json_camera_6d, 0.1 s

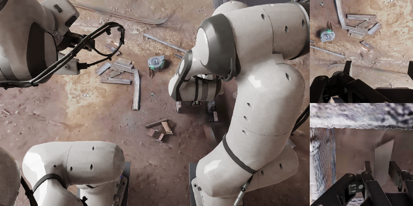R 186 -13 1071, 2 45 89, 4 89 -46, 36. L -247 -173 684, 4 -2 100, -100 -5 4, 89. Camera 969, -2 -46 -89
{"right": {"position": [0.186, -0.013, 1.071], "rotation": [0.999, -0.045, -0.002, 0.039, 0.889, -0.455], "gripper": 0.036}, "left": {"position": [-0.247, -0.173, 0.684], "rotation": [-0.047, 0.999, 0.017, -0.998, -0.048, 0.043], "gripper": 0.089}}

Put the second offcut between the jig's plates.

{"right": {"position": [0.186, -0.022, 1.053], "rotation": [0.999, -0.040, -0.003, 0.034, 0.890, -0.455], "gripper": 0.036}, "left": {"position": [-0.247, -0.173, 0.684], "rotation": [-0.048, 0.999, 0.017, -0.998, -0.048, 0.043], "gripper": 0.089}}
